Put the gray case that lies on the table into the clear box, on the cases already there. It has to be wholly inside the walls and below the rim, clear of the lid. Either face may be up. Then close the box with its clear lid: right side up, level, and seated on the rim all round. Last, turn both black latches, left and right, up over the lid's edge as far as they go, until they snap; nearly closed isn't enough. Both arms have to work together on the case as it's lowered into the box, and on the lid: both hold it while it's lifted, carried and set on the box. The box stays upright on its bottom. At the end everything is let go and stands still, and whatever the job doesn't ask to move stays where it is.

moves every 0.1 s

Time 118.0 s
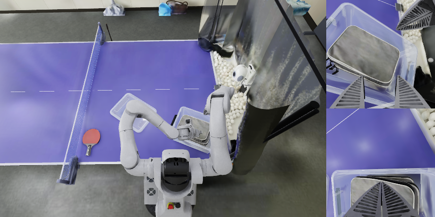C562 R584820411482598513587522456000e574675351 L561815367538588529592461498075e456708369

hold
hold
hold
hold
hold
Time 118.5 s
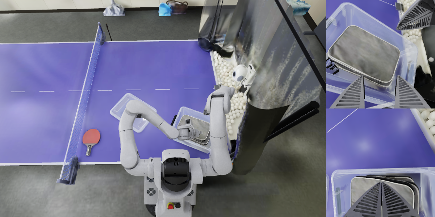C562 R583820410482598512587522455000e574675351 L561815367538588528592461497075e453708369

hold
R486504506498504501500 L489502509498501496492
R473508512496509502500 L477504517495501492492
R465513513495511502500 L470505523494500490500
R475512507496507501500 L478503518496499492500
R477511506496507501500e501509507 L478504518496499493493e448516484
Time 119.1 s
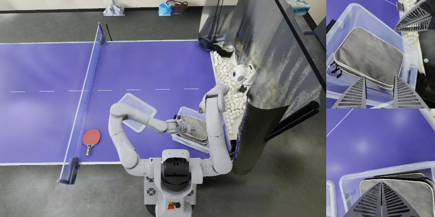C562 R573823416482598509579520442000e570680355 L551817373548585521587451498064e431712366

R473511510496510502500e503511507 L475505519495500491493e443519478
R470511513496512503500 L469507523494499491500
R479509508496507502500 L476505519496499494500
R482508504496507501500 L476505519498498497495
R480507506496511502500 L472507519498499498495e473512480
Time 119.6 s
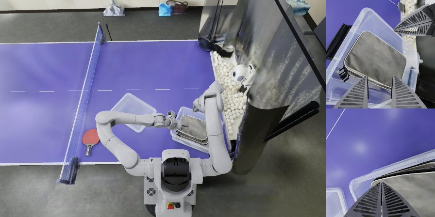C562 R562826420480598506567519428000e570684357 L539819381557581515582442502055e410717356

R479507507496512502500 L469507521498499498500e473513478
R483506508496513501500 L466511519498498499500
R485506507495514501500 L467510520498498500500
R488505505496512501500e503506503 L470509518499498501500
R489504505496513502500 L470507519499498502494
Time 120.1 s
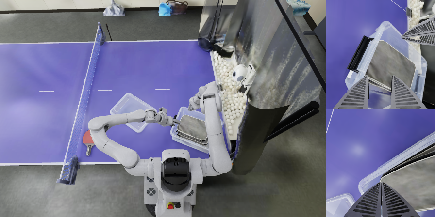C562 R553828423478598504549514414000e569686359 L524823390557581514582442505052e401719348

R489503506495516502500 L469507519499498502494
R491502506496513501500 L473506517500498502500e491506490
R492503504496513501500 L473507516500498502500e492507491
R490503505496516502500 L467513515499498504500
R493503503496513501500e492504502 L473510513499498504500
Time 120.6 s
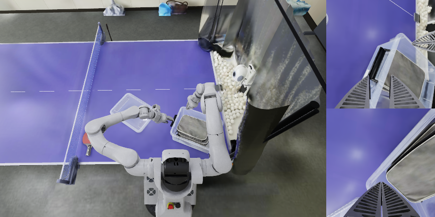C562 R548828426476597502525509404000e570687360 L510826398553584514584446508047e397720344

R494503502496513501500e490504502 L473508514500499504500
R493503503495515501500 L469508516500499504500
R495503501496512501500 L475507514500498503500
R493503502496513501500 L474507514500498504494
R492502502495516502500 L469509516500498505494
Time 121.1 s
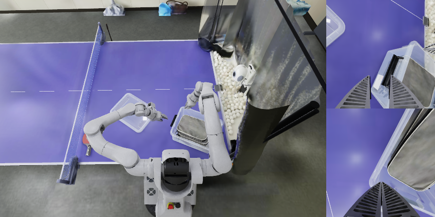C562 R545827427474596502502502400000e568688360 L498829404547587515587451510042e396719342

R495502502496512501500 L476507514501499504500e498504497
R495502501496513501500e493504502 L476507513501499504500e498505497
R492502502495517502500e492504502 L469512512499498505500
R497503500496511501500 L476509510499498504500
R496503500495512501500 L477507512500498504500
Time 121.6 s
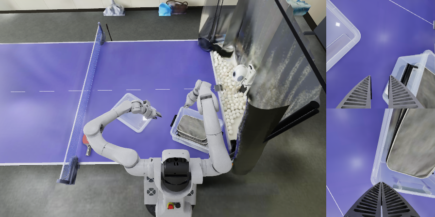C562 R542827428471596501480495402000e566689360 L486832410541590516590457512041e396720342

R492502501494517502500 L471509515501499505500
R495503500496512501500 L478506512501499504500
R496502500496512501500 L479506511500499504500
R492501501495517502500 L471508514500498505500
R495502499496512501500 L478507511501499504500
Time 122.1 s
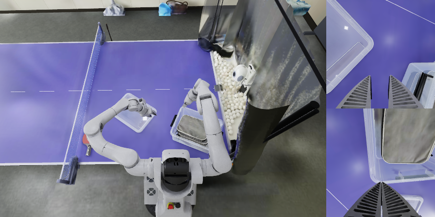C562 R539826430469595502456488411000e566691361 L474835416534592517592464513041e396720342

R495503499495512501500 L478507511501499504494
R491503500494516502500 L471508513500498506494
R493504499496511501500 L478506511500498504500
R494504499496511501500 L478506511501499504500
R491503500495516502500 L471509514501498505500
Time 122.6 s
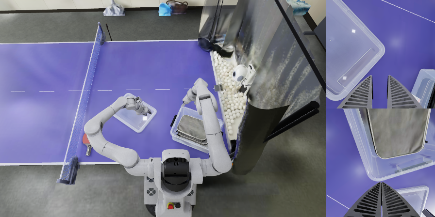C562 R536826431467594503438481424000e565692362 L462838421526595519594471515034e397720343

R494504499495512501500 L479507511501498504500
R494504498495512501500 L479507511501498504500
R491504499494516502500 L471509514501498505500
R493505498496512501500 L476508511500498504500
R492506498496512501500e493506502 L477508510500498503495
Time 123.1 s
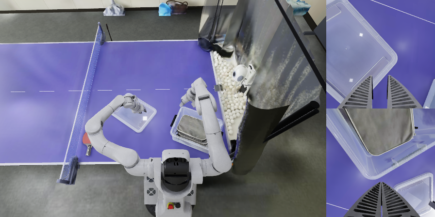C562 R533826431465594504423474441000e565695363 L451841427519596521596477518033e398720344

R490506498494515502500e492508503 L471510512501498504495
R494506497495512500500 L475509510501498504500
R493507496495512500500 L476509509501497504500
R490507497494514501500 L471511512501497504500
R491507497495512501500 L473510511501497503500
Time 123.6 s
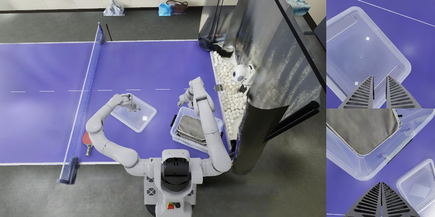C562 R529827432464593505413469461000e563698364 L439844433512596524596482522029e399720345

R490509496495512501500 L474510511501497503496
R488509496494514502500 L470511512502496504500
R489509494494512502500e492509502 L472511510502496504500e500509500
R488511494495512502500e490508502 L471511512502496504500
R484513493494512501500 L465514512502495504500
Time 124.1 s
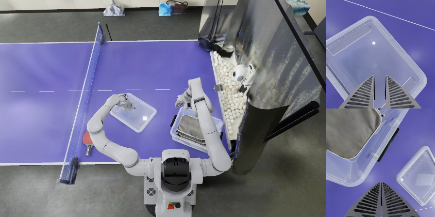C562 R523830432462592506408463485000e561701365 L424848440504596528595488527025e399723346

R487513492494512501500 L468512512503495503500
R487514492494512501500 L468511513504494503494
R486516492494512501500 L466512513504493503494
R484517491494512501500 L464513513504493503500
R483520490494512502500 L464513513505493502496
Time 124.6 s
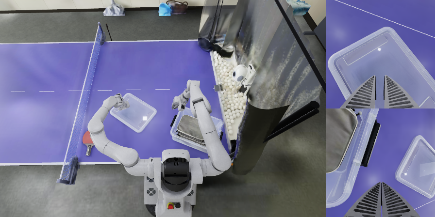C562 R515835431461592507409460509000e560705366 L408853446497594534593490536018e399726346

R481522488493512502500 L464513513506492502500e496515495
R480524488493512502500 L462513512506491502500e496517494
R485517490495507501500 L473515503503494502500
R484520489496507501500 L474514504505493501496
R476525489495509502500e489515501 L469511511508491500500
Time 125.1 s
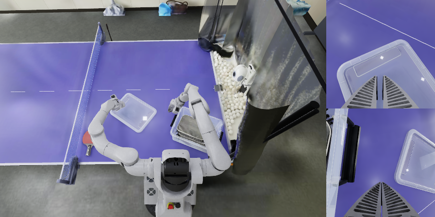C562 R506843428459591507413459528000e558710367 L394857452491590543588487546011e398732345

R474530485493510502500 L463513510508490500500
R483522487495506501500 L474509507505493501500
R482522488496507501500 L474509507506493501500
R477526488495510502500 L470510511508491500500
R475529485493510502500 L465512510508490500500
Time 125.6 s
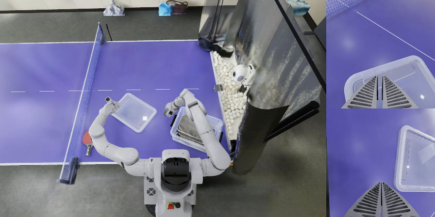C562 R496854425458590506420460544000e555717368 L380861457484584551580481557010e398737344

R483522487495507501500 L476509507506493500500
R485518490496506502500e492514499 L480508506505495500490
R485518490496506502500 L481507506505495500490
R485518487496504501500 L482507505505495500500
R487515490497504501500 L486506505504496500500
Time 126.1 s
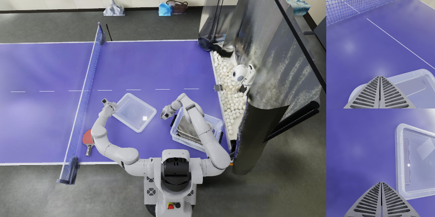C562 R489862422456590506426460555000e553723368 L371865460480580557575475562000e399741345

R489511493497504501500 L488505504503496500500
R491510493498503501500 L490503504502497500500
R492508494498502501500 L492503503502498500500
R493507494 L494503502502498500500e501508498
R493506495498502501500 L494503502e500508498
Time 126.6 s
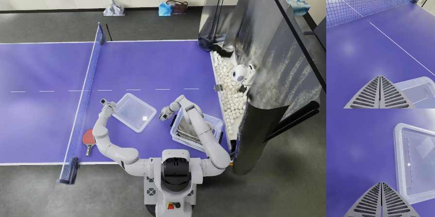C562 R486865421456590506428461558000e552726368 L367865463478578559572472564000e401744346

R494506495498503501500 L492507497501498501500
R494506495 L493507497
R495506495 L494504500
R496505495 L497501501
R496503495
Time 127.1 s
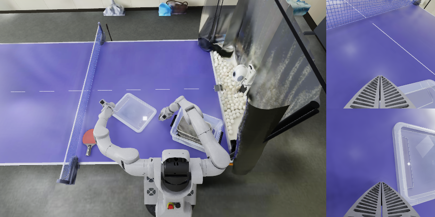C562 R485867420456589506430461560000e552728368 L364866463476577559571472565000e401746346

R497502496
R497502496
R497502496
R497502496
R497502497
R498501498
hold
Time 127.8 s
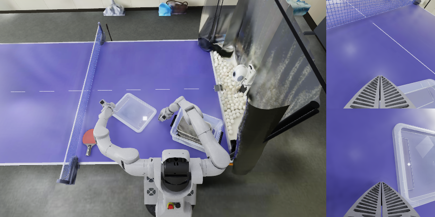C562 R484867419455589505430461560000e552728368 L365866462476577559571472565000e402747346

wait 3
R501500500499501500500 L499511500500499501500
L499521500
R502500500499502499500 L499520498
L500515497499499501500
L502507495
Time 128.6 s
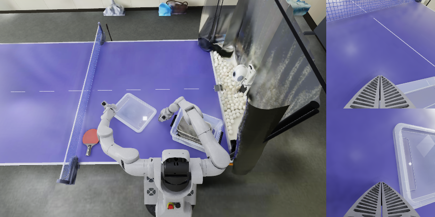C562 R484868418456590504431463562000e552728368 L366873462475577559571473565000e405750348

R501498502499501499500 L505503493500500500500
R502498502 L507501486500507500500
R502498502499502500500 L507501480500512500500
R502499500 L508501475500516500500
R502499500499501499500 L510502473500519500500
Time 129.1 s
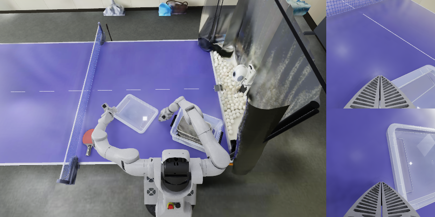C562 R485867418456590504432464564000e552728368 L371873457485576563580472553000e399748341

R502499500 L511503471500520499500
R502499501499502499500 L512503470500519499500
R502499501 L513504472500518500500
R502500500499501499500 L514503474500518500500
R502500500498501499500 L501496484499511500500
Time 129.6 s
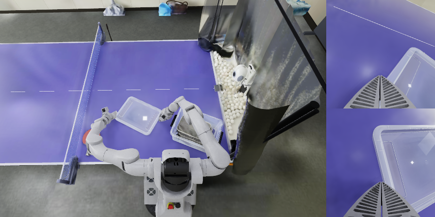C562 R485867418458591503432466565000e552728368 L380873446509574566593471520000e393745334

R501500500 L487489494499504500500
R502501498499502499500e496499499 L493481504498503501520e497491497
R502502497e496499499 L503480506497505503520
R502499501 L504493498496503502515
R502498502499501500500 L506495501497503502526
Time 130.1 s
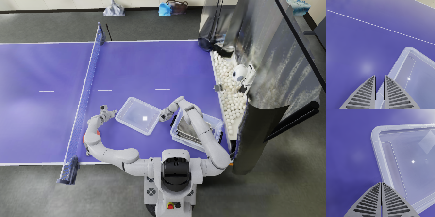C562 R486868418458591503434468567000e552728368 L380867445513578562596474513025e392741334

R502498502 L508496504497504503525
L511496505497504502513
L506497504498502501500
R500500499499500499500 L503498503498502502525
L502499502498502502525
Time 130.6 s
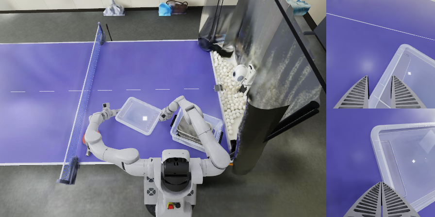C562 R486867418459591502434469568000e552728368 L384865447514580558597477508059e393740336

R500501499 L503498502498502502514
R501501499499501500500 L502498502498502502500
L502498502
L503499502498501501500
L502500501
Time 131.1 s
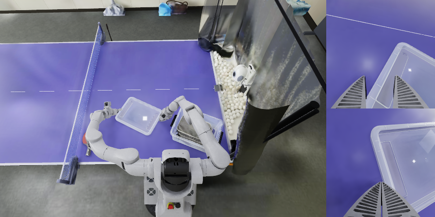C562 R486867418459591502434469569000e553728368 L387865448515582555598479505067e394739338

hold
L497499500
L496499500
L496500500
L497500499
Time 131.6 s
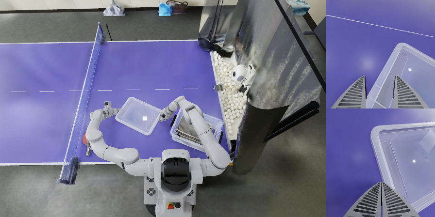C562 R486867418459591502434469569000e553728368 L387865448514582555598479505067e394739339

hold
hold
hold
hold
R501511500502497499500 L505511502500502501500
R501522500503494498500 L509522505500503501500
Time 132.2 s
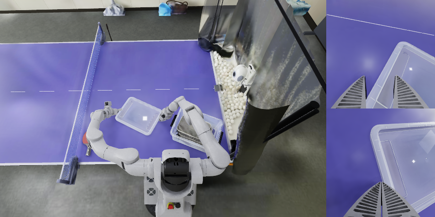C562 R486869419459591502433468567000e553730368 L387867448514583554598481504067e395740339

R501523499503494497500 L512521506501503501506
R499517498502495498500 L511516504501502501506
R497509499501497499500 L510508500
R494504500 L509503498
R493502501 L510500499
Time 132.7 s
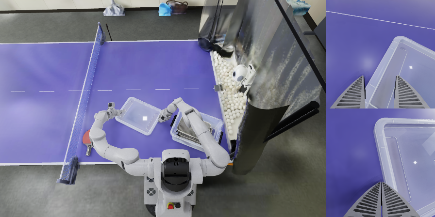C562 R484875419461592502429468562000e552737367 L392873448514583554598482502071e397743341

R491500501 L509500500
R491499500 L509500501500500498500
R490497500 L511500500
R493497503501502501500 L511500496499502497500
R496497506501504501500 L512500492498503497500
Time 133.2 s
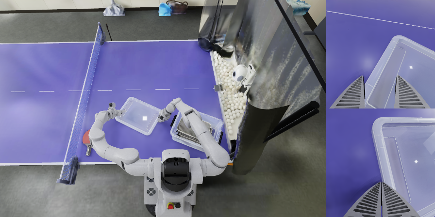C562 R483875419462593503429469564000e552738367 L393873448514583554598482502074e396742341

R502496516502508501500 L515500482494506497500
R508496525503513502500 L518500474492508497500
R510495531505516503500 L523499468490510497500
R510495533505517502500 L525500465490511497500
R504494523503512502500 L522499476493507497500e497496496
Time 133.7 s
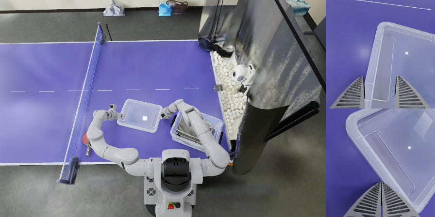C562 R490876431464592516446466577000e552735367 L397873434520590540598482491074e395738340

R500494519503510503500 L521498481494506498500
R498495519503509503500 L521501479494506499500
R498495518502508502500 L521499481495506499500
R495495515502507502500e495499499 L519498487496505499500
R494497508501505503500e494499499 L516498491497504499500
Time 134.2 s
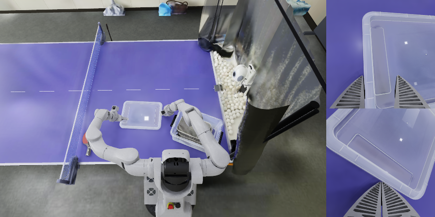C562 R494875440466591525460462583000e553735368 L401873425521593529597483485074e394736338

R493498504501503502500 L515497494498503499500
R492498503501502502500 L515497495498503499500
R491498504501502502500 L514497496
R491497503500502502500 L513497498499502499500
R491497502500502502500 L513497497
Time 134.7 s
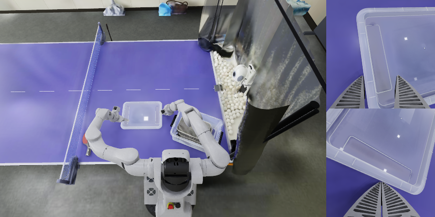C562 R494875442468591527464461585000e552735367 L403873422520595526597484483074e394735338

R492497503501502503500 L514497498499502499500
R492498503501502503500 L514497498499502499500
R492498501 L514497500
R491498499 L513497502500502497500
R490497499 L511497502501501497500
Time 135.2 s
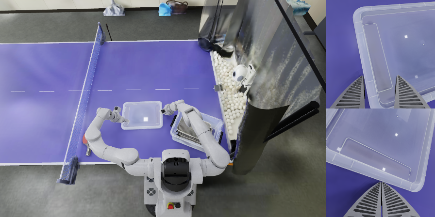C562 R495875444468590529467460586000e552735367 L404873420518595523597486481074e393735338

R490497499 L511497503
R490497498 L511497504
R491498498 L511497505
R491498498 L511498505
R491497499 L512498504
R491497499 L512497505
R491497498 L511497505
R491498498 L511497505501500497500
R491497499 L512497505501500497500
R491497499 L512498504501501497500
R491497498 L512498504501501497500
R491498498 L512498504501500497500
R491497499 L512497504501500497500
R491497499 L512497505501500497500
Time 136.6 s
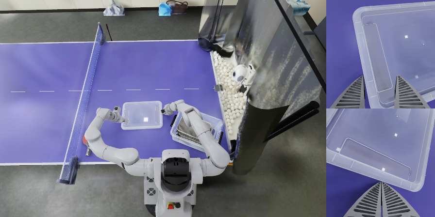C562 R495875444468590529467460586000e552735367 L404873420518596523597486481074e393734338

R491498498 L512497504501501497500
R491498498 L512497504501501497500
R493497504500503502500 L515497498499502499500
R494497510501506502500 L519497491497504500500
R498484519502509503500 L530483484495505502500
R501470526502510504500 L538468481494506503500
R506453527502506502500 L542453490497503500500
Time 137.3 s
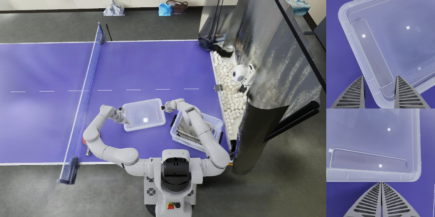C562 R498869452471589535480458589000e553731368 L411866411513598514597491476074e392730336

R507446520e496458500 L538446498499500498500
R506441516501497502500e497454498 L534443503501498498500
R504440513501494502500 L530443504501498498500
R498461507501496502500 L521465505501499497500
R494481504501498502500 L514484506502500497500
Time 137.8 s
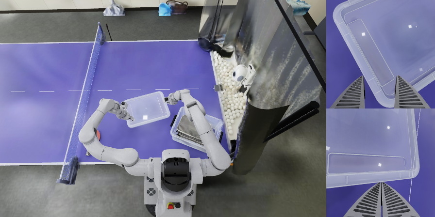C562 R504848458470589535479458588000e553715367 L421846410512598514597491479074e390722332

R492495498 L511495503
R492496498 L511496504
R491496498 L510496505
R491496499 L510496505
R492496499 L510496505
R492496498 L510496505
R492496498 L510496506
R492496499 L510496506
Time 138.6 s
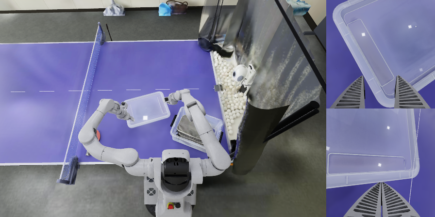C562 R504848458470589535479458588000e553715367 L421846410512598514597491479074e390722332

R491496499 L510496505
R491496499 L510496505
R492496498 L510496506
R492496498 L510496506
R499475503501497501500 L519475505501498498500
R505454507501495501500 L528454505501497498500
R514444505500496500500 L535446504501499497500
R520446500 L538448503501500497500
R523459492500500499500 L537462500502502498500
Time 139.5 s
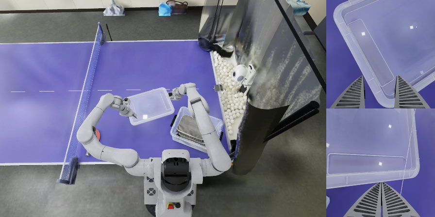C562 R514830459471589534477459588000e556701364 L432827409511598513598491482074e390717331

R523472486500502498500e493464485 L534473500502504498500
R522479483500502497500e492468484 L533480498501504497500
R509484490 L522487501501502498500
R510488488500501499500 L523492499501502498500
R516492481499502498500 L527493497501504498500
